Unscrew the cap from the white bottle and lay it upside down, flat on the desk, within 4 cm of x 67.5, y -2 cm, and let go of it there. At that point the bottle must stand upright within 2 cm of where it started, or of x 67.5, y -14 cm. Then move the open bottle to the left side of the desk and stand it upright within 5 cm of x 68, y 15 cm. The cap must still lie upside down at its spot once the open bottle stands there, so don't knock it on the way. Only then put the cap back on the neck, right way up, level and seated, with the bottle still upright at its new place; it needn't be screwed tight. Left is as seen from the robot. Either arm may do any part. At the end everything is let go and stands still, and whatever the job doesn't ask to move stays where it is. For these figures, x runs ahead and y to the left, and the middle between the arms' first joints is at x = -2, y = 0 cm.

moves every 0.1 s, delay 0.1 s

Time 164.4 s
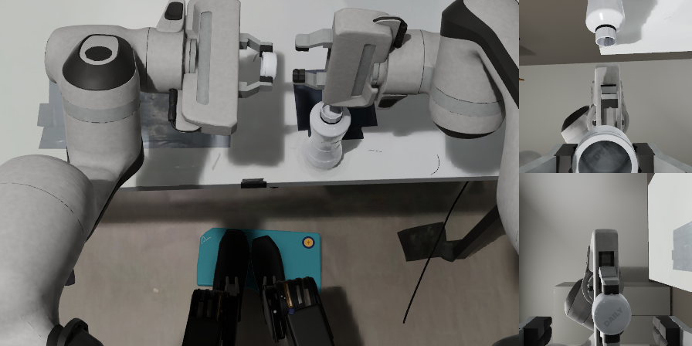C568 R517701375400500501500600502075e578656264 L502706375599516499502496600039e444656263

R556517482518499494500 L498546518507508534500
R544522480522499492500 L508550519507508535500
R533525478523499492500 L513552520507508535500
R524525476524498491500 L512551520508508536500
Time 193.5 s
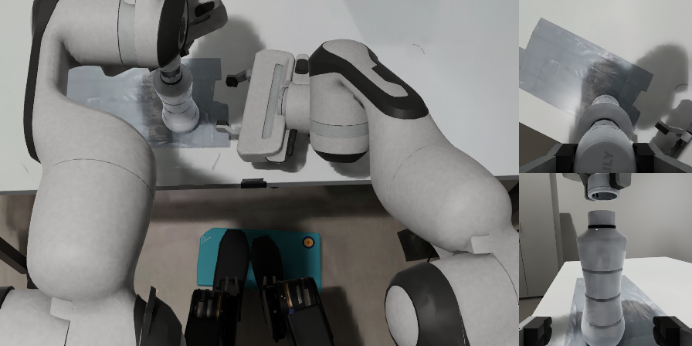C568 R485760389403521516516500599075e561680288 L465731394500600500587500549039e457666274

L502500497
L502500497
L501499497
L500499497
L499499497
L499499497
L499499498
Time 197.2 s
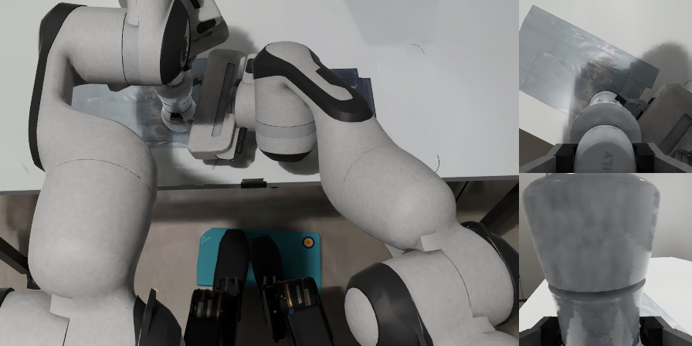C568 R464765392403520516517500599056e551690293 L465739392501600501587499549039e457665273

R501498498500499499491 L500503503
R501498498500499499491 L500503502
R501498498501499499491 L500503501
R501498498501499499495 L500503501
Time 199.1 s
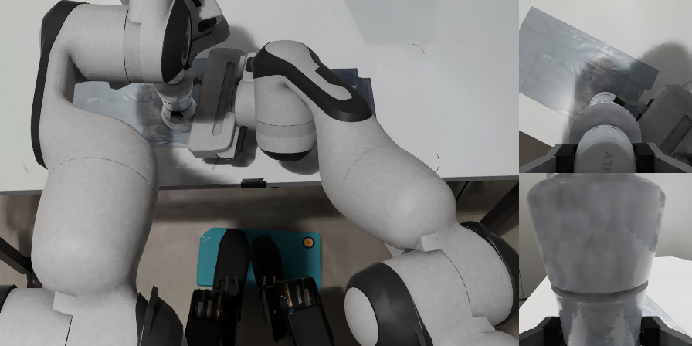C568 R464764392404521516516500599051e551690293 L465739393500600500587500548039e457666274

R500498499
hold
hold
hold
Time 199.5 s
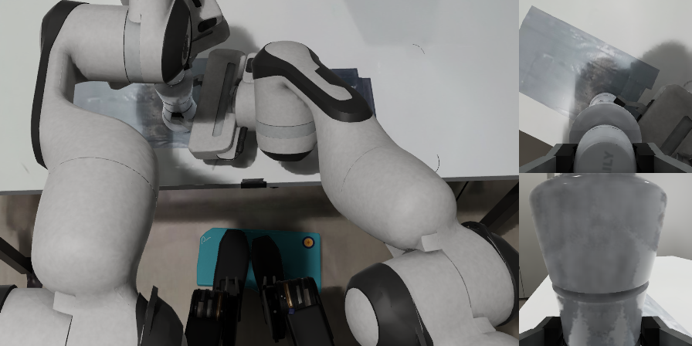C568 R464764392404522516516500599051e551690292 L465739393500600500587500548039e457666274

hold
L499504500501504500500
L499507500501508500500
L499507500500518500500
L499507500501525500500
L499506500501530500500
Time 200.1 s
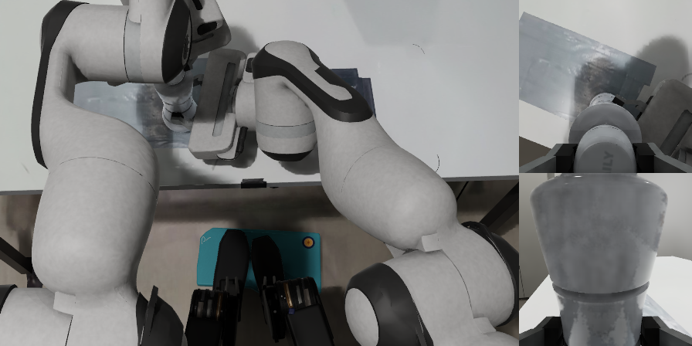C568 R464764392404522516516500599051e551690292 L465740393500600499594500535039e456666274

L499505500501532501500
R499498501 L499504500501538501500
R499498501 L499504500501543501500
R499498501 L499504499501546501500
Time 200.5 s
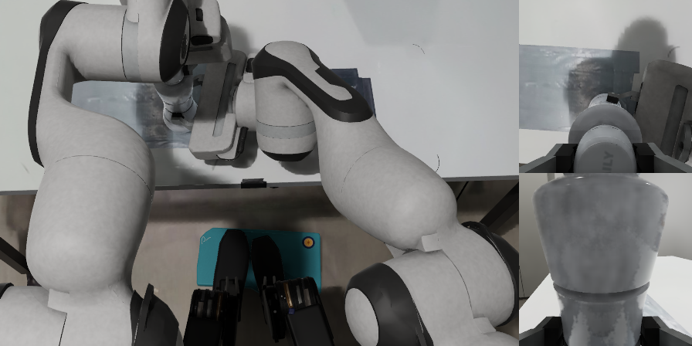C568 R465764392404522516516500599051e551690292 L465740393501600499600499498039e455666274

R499498500 L499503499501548502500
R499498500 L499502498501540502500
R498499500 L499501498501531502500
R498499500 L499500498501519502500
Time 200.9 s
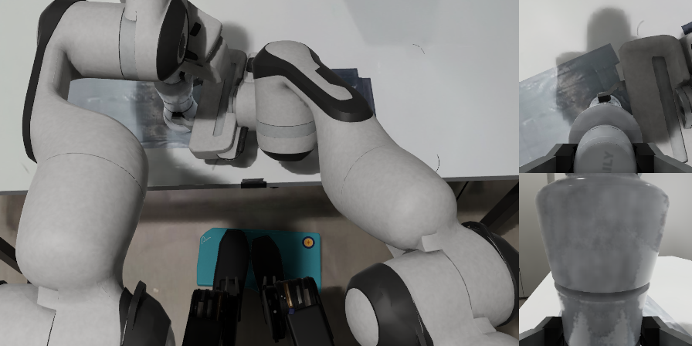C568 R465764392404522516516499599051e551690292 L465740393501600499590499456039e453667275

R498499500 L499500498501510502500
R499499500500500501527 L499499498501505502531
R499499500500500501527 L499498497501503502531
R501502501499501500519 L500497498502502501520
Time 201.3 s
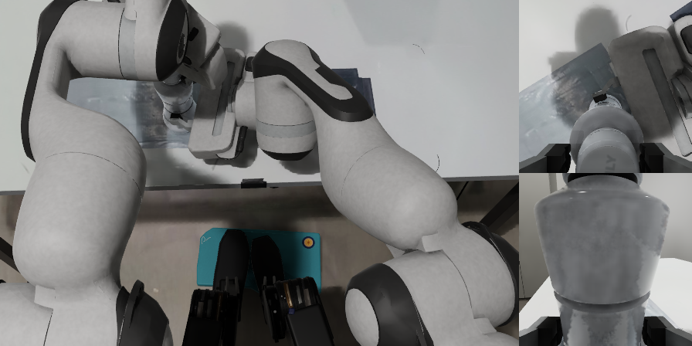C568 R463761392403520515515498599075e551689292 L465741393501600498587499450069e453667275

R504512501 L500492498502502501500
R520515498497502499500 L500478498503502501500
R535512496497502499500 L500465498503502501500
R550504494 L500454497503502501500
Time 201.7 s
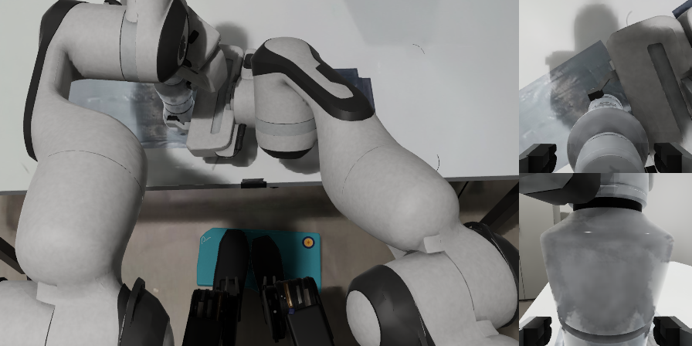C568 R465762391403520515516499599075e553687291 L465741393501600498586499450070e453667276

R559495491 L500446495
R555490488 L500447493
R546490486 L499451492
R528494486 L499463492
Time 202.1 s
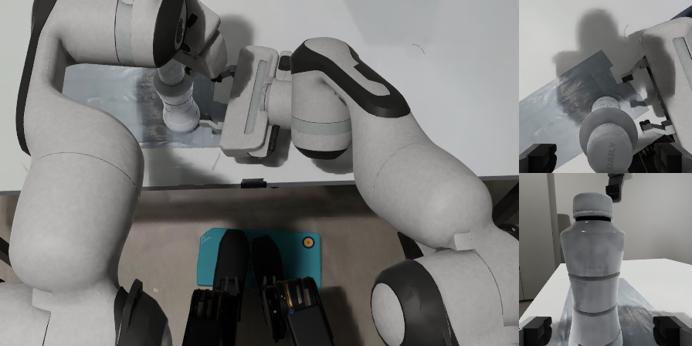C568 R481760392403519517518500598075e559684290 L466731394501600499586499449070e453667275

R513498488 L499474492
R504502490 L499481491
R502503492 L499484491
R502504494 L499484491
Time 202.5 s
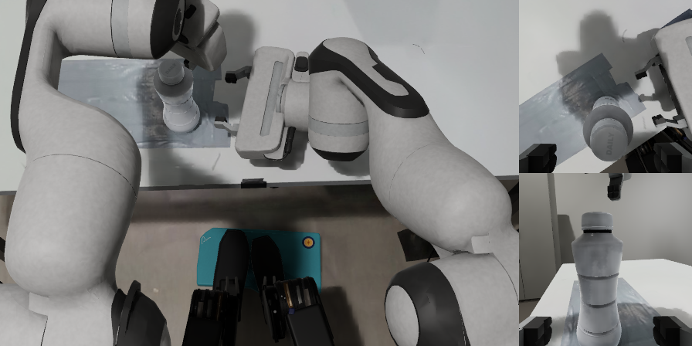C568 R484759390403520517518500598075e561680289 L466729394501600500586499449070e452666275

R502503495 L498484491
R502502496 L499485491
R502501497 L499488492
R502500498 L499494493
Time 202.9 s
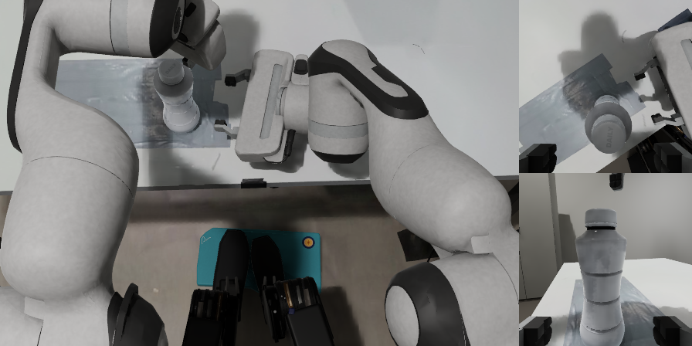C568 R484760389403520517517500599075e561680288 L465725394500600501585501448070e452665274

R502500499 L499500495
L500503497
L500504500
L501503502
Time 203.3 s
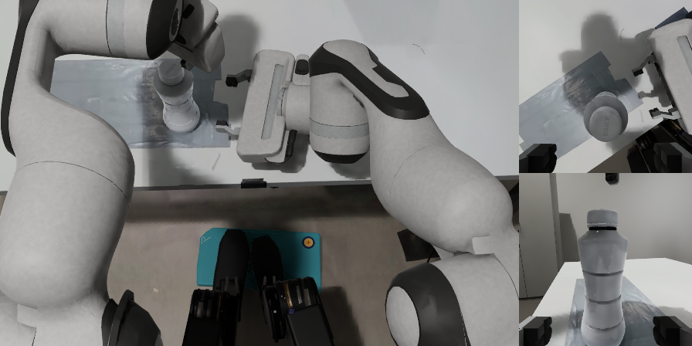C568 R485759389403521516516500599075e561680288 L465724391500600499585500448070e452663272

L501501503
L501500504
L501499503
L500500503
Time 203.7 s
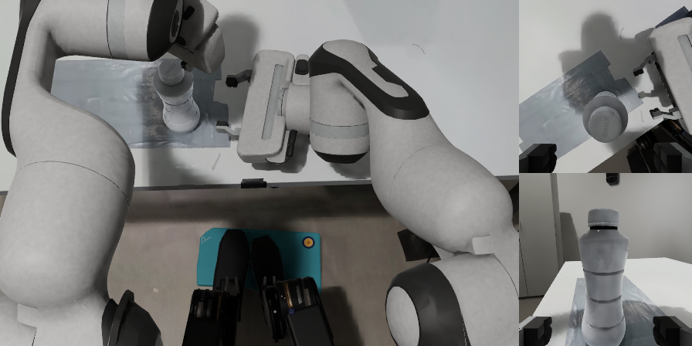C568 R485759388403521516516500599075e561680288 L465725392500600500585500448070e452663272

hold
hold
hold
hold
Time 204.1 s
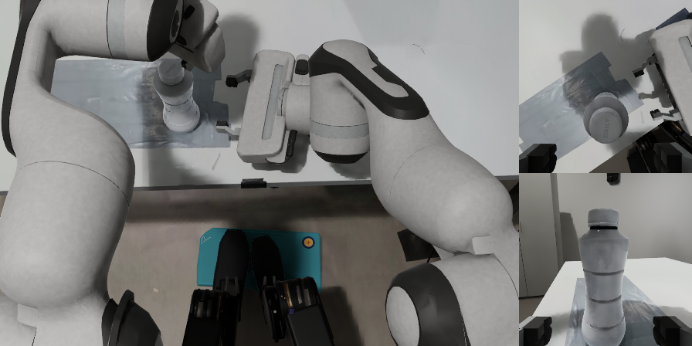C568 R485759388403521516516500599075e561680288 L465724392500600500585500448070e452663272

hold
hold
hold
hold
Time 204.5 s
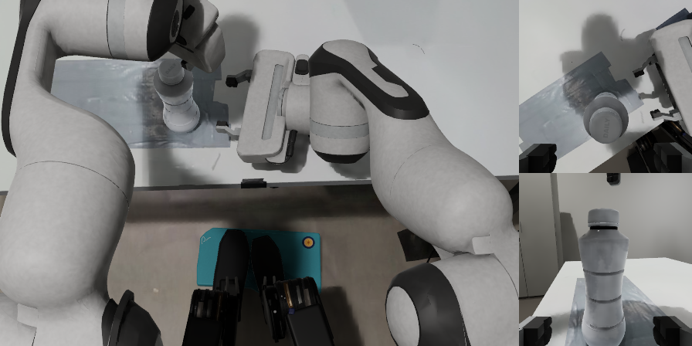C568 R485759388403521516516500599075e561680288 L465724392500600500586500448070e452663272

hold
hold
hold
hold
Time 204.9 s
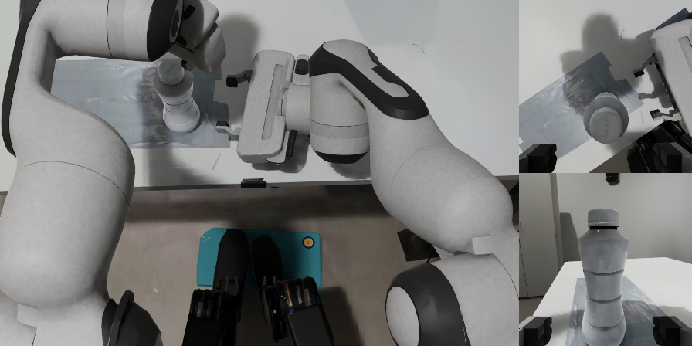C568 R485759388403521516516500599075e561680288 L465724392500600500586500448070e452663272

hold
hold
hold
hold
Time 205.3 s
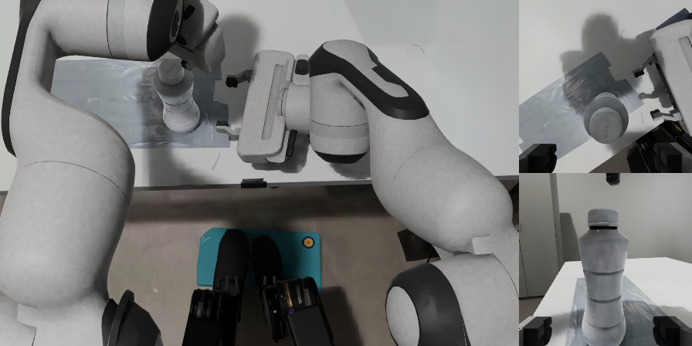C568 R485759388403521516516500599075e561680288 L465724392500600500586500448070e452663272

done
